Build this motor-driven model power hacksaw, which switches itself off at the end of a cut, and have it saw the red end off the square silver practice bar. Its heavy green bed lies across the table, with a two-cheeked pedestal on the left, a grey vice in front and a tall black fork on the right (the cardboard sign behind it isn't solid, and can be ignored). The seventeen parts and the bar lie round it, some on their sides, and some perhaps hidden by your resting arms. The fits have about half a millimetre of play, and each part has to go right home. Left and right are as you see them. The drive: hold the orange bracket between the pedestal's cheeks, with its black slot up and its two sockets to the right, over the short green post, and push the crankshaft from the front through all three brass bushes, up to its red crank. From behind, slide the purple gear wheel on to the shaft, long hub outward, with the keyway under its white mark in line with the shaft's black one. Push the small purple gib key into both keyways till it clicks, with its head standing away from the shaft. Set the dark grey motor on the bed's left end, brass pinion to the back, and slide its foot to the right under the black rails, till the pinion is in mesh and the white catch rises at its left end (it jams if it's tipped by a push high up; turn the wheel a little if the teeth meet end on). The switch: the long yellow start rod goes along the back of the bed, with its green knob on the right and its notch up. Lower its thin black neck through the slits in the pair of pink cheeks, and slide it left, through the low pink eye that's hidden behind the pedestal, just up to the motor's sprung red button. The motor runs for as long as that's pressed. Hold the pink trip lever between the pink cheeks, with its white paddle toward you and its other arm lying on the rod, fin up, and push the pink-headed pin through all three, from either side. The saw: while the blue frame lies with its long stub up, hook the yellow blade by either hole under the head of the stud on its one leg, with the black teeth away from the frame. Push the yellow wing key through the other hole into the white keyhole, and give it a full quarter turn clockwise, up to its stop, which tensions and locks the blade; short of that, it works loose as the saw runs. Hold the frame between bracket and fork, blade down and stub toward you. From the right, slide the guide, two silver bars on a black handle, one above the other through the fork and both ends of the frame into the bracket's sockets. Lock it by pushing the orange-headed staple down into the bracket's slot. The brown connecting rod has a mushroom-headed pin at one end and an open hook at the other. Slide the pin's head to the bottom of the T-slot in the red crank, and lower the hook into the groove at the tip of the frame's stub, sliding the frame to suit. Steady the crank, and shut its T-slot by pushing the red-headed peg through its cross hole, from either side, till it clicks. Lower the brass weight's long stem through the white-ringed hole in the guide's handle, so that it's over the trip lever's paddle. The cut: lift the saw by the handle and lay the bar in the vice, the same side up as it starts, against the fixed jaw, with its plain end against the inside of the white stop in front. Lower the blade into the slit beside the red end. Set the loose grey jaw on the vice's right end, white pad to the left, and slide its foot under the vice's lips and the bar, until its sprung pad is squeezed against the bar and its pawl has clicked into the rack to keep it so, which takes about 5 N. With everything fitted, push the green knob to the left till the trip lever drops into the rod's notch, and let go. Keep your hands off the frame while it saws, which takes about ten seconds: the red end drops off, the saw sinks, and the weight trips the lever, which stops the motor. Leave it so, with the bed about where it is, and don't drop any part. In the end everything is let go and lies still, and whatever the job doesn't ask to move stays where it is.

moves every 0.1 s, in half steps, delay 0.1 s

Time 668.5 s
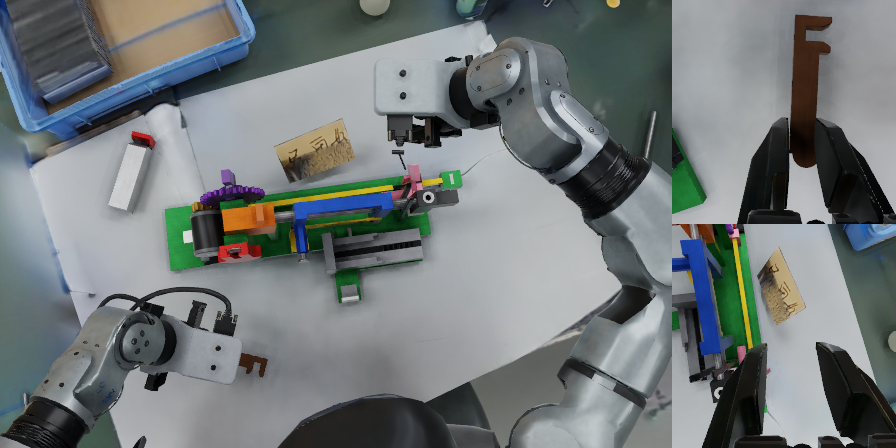C580 R510660307446584508501491600031e562625268 L458696245535593490481497402015e429628212

L509504507502458501490
L507508504502466501490
L506510502502472501490
L504510501502476501490
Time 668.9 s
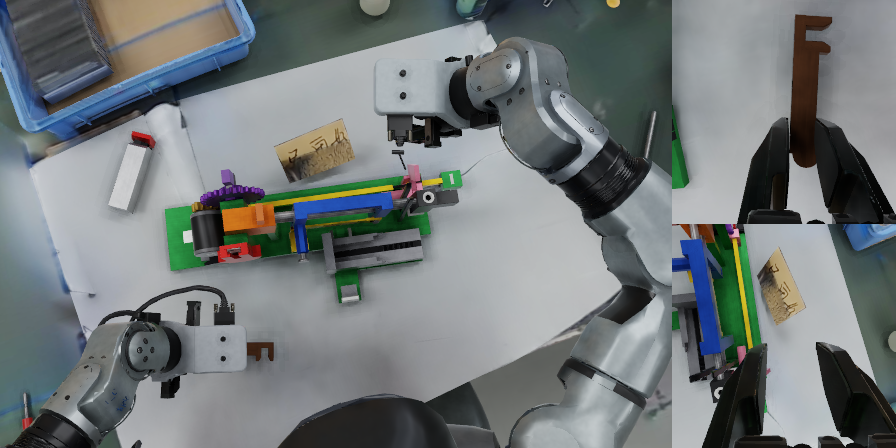C580 R510660307446584508501491600031e562625268 L460697245536593499504498400015e429627210

L504508501500480500490
L502508501500488500490
L500508500
L502510501
